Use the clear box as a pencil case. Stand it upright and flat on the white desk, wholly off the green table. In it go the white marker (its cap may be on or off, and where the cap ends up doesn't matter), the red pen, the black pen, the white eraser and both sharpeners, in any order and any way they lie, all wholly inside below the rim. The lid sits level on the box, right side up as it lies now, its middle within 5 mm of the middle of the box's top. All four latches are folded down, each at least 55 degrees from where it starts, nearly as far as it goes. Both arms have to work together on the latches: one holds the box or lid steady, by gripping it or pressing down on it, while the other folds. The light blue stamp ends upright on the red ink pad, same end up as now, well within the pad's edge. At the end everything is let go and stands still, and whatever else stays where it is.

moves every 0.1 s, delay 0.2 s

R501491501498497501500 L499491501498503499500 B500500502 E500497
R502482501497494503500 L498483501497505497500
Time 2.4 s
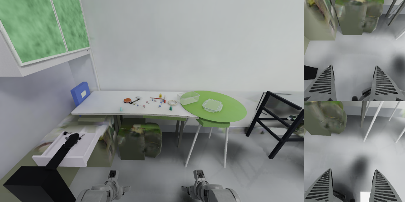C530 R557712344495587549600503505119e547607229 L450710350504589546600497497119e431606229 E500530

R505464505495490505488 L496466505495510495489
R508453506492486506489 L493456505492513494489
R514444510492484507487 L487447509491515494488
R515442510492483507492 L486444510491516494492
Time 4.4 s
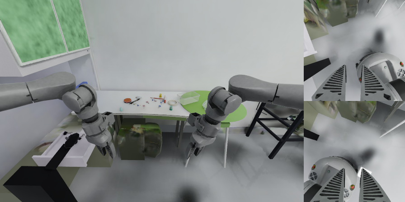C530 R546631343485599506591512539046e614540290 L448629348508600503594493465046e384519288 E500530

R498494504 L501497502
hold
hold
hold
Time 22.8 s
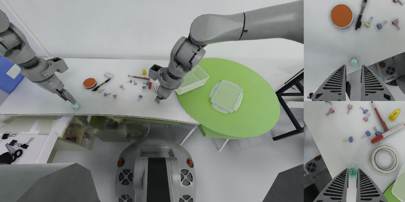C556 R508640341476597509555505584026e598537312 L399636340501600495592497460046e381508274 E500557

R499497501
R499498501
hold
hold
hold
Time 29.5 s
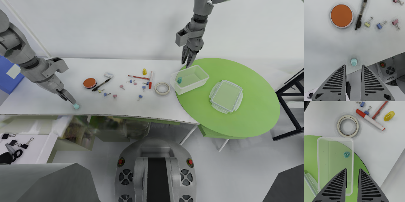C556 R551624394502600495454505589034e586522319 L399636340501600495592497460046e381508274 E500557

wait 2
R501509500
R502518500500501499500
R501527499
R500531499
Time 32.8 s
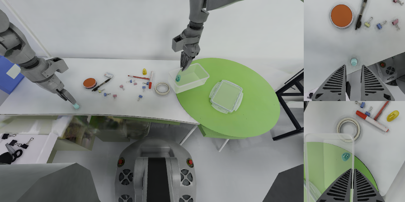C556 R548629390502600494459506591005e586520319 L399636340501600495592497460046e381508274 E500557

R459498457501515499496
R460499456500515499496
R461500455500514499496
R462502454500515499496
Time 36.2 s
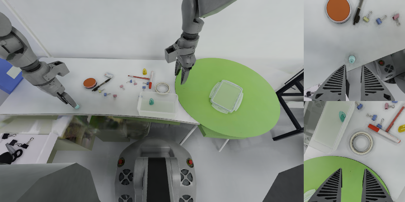C556 R542627372506600498461504592066e590506316 L399638338501600493592496460046e382504276 E500557

R552501532500480498519 L499503495
R553501533501480498514 L499502495e506488506
R550501530500481498518 Le507485507
R547502527500483498512 L498492512
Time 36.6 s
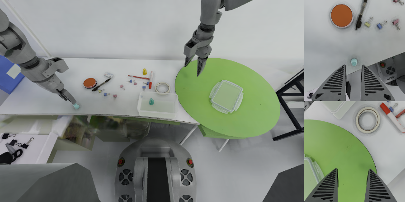C556 R563626388509600502435504576089e596512314 L399637339502600493592496460046e383502276 E500557

R535502519500487498510
R522502513500491499506 L498503495
R510501507500496499500 L499502496e506489506
R503501502 Le506490506
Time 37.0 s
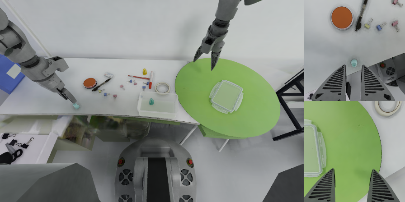C556 R579626398510599505420505560105e596520315 L399636341501600495592497460046e384499278 E500557

L498495507
L499501498
L499502496
L499502497
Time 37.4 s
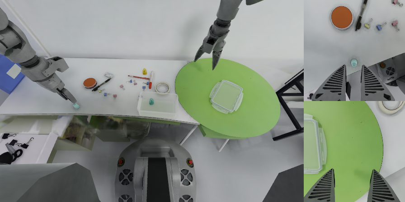C556 R581627399510599505419506558106e594522316 L400636341501600495592497460046e385497279 E500557

hold
hold
hold
hold
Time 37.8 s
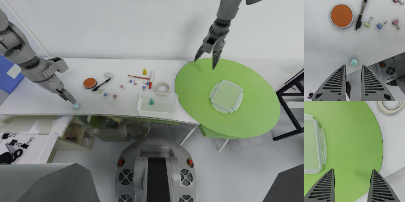C556 R581626400511599505419506558106e594522316 L399636340501600495592497460046e386497279 E500557

L500509501
L501519502
L501528500
L500532498
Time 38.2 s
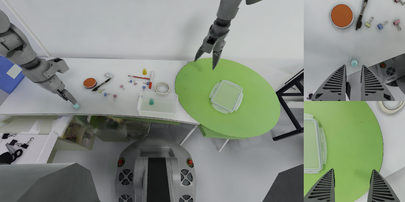C556 R581626400511599505419506558106e594522316 L399638341501600495592497460046e386498280 E500557

L500527497
L501520497
L501510499499501500469
L500504499499501500469
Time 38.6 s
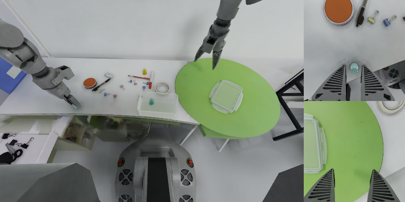C556 R581626400511599505419506558106e594522316 L399649341501600495592497460046e388501285 E500557

L501501500500500499489
L501500500500500500494
L500500500500500500494
L500500500500500500494
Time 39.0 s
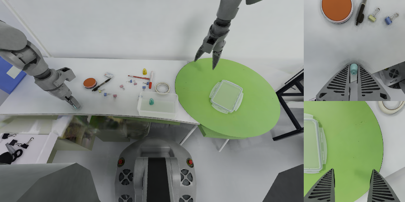C556 R581626400511599505419506558106e594522316 L399651341501600494592496460021e388502287 E500557

L501491499500500500504
L500481499
L499476500
L499476501
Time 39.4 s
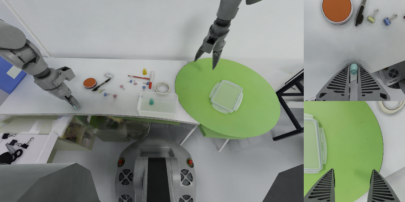C556 R581626400511599505419506558106e594522316 L400648341502600494592496460021e388501286 E500557

L499485501
L499494500
L499499498
L498500499
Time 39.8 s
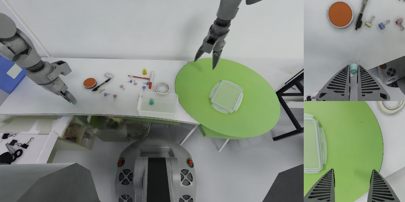C556 R581626400511599505419506558106e594522316 L400641341502600495592496460021e387498282 E500557

L498500499
L498500499
L499500499
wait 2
L500495506500502500500
L502489513
L506491532500505500500
L509496547500509500500
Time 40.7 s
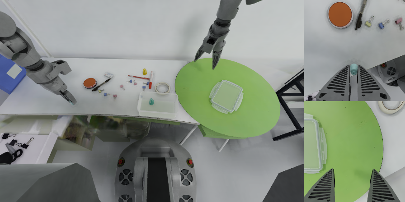C556 R581626400511599505419506558106e594522316 L400640342501600494591497459021e389498284 E500557

L510501556500511500500
L511502559499511500500
L511504560499511501500
L513505559500512501500
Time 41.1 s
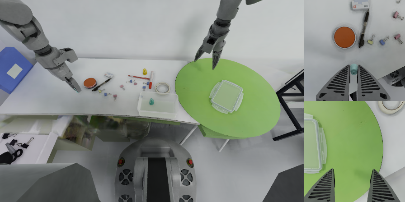C556 R581626400511599505419506558106e594522316 L403637361501600494586496449021e400496299 E500557

L511516540500508500500e532532529
L508526522500505500500e520533518
L502528503
L503520500
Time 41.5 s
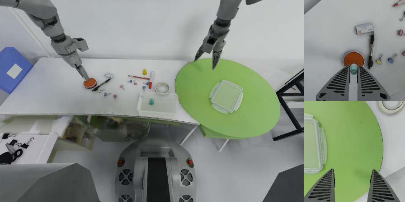C556 R581626400511599505419506558106e594522316 L406640381500600495579497438021e416505314 E500557

L503510500
L503503501
L503500502
L503500502
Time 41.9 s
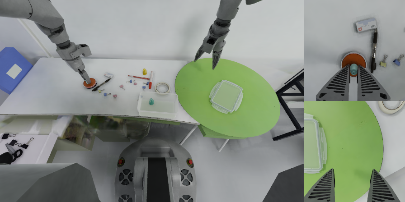C556 R581626400511599505419506558106e594522316 L406646381499600494578497437021e419511317 E500557

L503500502
L503500502
L502500501
hold
hold
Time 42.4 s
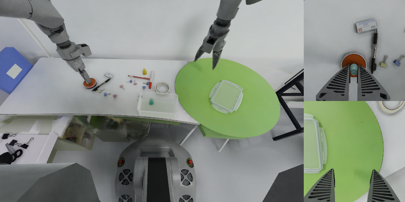C556 R581626400511599505419506558106e594522316 L406646381499600494578497437021e419511317 E500557

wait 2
L500500500500500500524
L500500500500500500524
L500500500500500500514
hold
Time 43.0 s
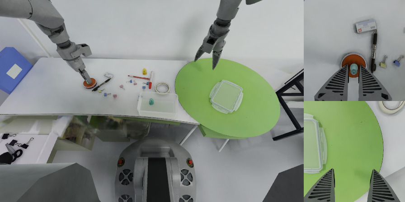C556 R581626400511599505419506558106e594522316 L407646381500600494578497437036e419511317 E500557

hold
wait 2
L500490500
L500480500
L510467503500496499500
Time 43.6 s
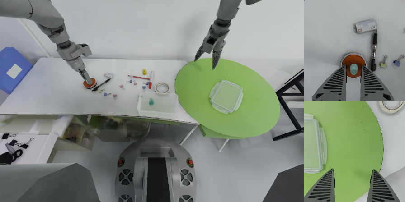C556 R581626400511599505419506558106e594522316 L407646382500600494578497437043e419510316 E500557

L519458506501494498500
L541470512503489497500
L555487516504485496500
L558499512502484496500
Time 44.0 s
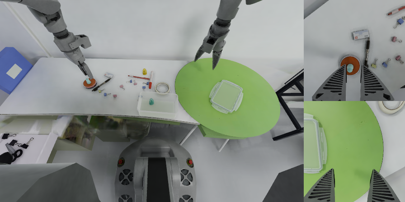C556 R581626400511599505419506558106e594522316 L414634384503600496582495443043e419503315 E500557

L556503510502484497500
L556504510502484497500e503514505
L556504509502484496500e503516505
L553509506501483496500
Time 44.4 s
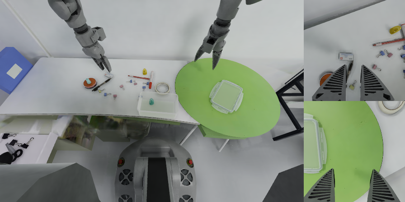C556 R581626400511599505419506558106e594522316 L441629394511599504592491463043e422503317 E500557

L555505512503484497500
L558503516504484497500
L560503515503484496500
L557504515503485496500
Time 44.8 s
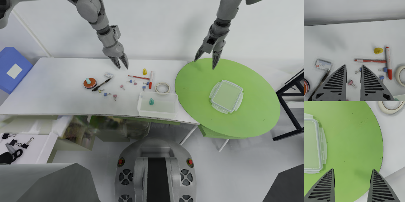C556 R581626400511599505419506558106e594522316 L465630400516598512598485487043e425508319 E500557

L555505514504487496500e513516506
L539510508503491497500e510516504
L522518501500495499500
L509512500
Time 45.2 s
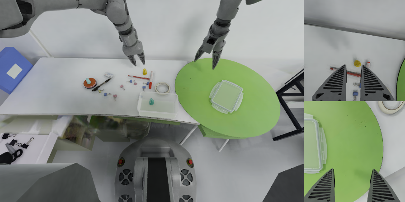C556 R581626400511599505419506558106e594522316 L487630408519596521598479507043e430512321 E500557

L503505499
hold
hold
hold
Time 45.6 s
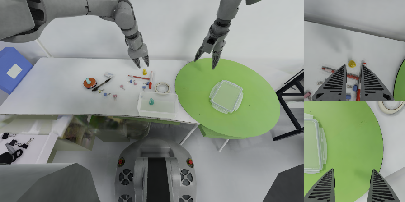C556 R581626400511599505419506558106e594522316 L491633409519596521597479509043e433515322 E500557

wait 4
L502509503
L503518506
L503527504
L503533501
L502528499
L501520498
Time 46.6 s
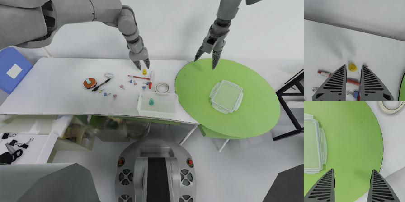C556 R581626400511599505419506558106e594522316 L492641411519596521597479510043e437519323 E500557

L501510498500500500474e499508500
L501503498500500500474e496504499
L499501500500500500491
L498501500500501500492
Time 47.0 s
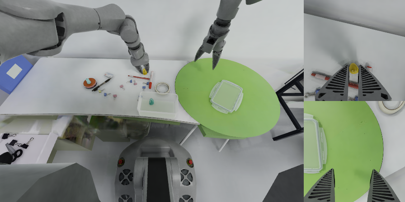C556 R581626400511599505419506558106e594522316 L492648410519596521597478510027e440524323 E500557

L499501499500501500492
L499501499500501501492
L499492499
L499482499
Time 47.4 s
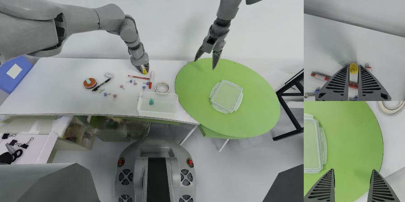C556 R581626400511599505419506558106e594522316 L492647411520596521597478511026e439524323 E500557

L500475501
L501473502
L501483501
L501492501
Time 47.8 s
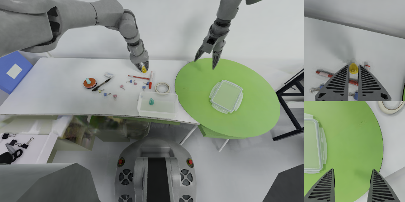C556 R581626400511599505419506558106e594522316 L492642410518596521597479510026e438521323 E500557

L501497500
L502497500
L502497501
L501498500
